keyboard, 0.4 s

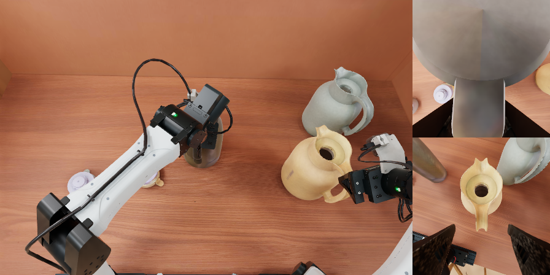R 372 571 228, -14 86 49, 96 0 27, 93. L -6 617 364, 8 86 50, 99 0 -16, 28. Camera 840, 2 87 50, 100 -2 0

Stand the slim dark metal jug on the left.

L> a1 x27
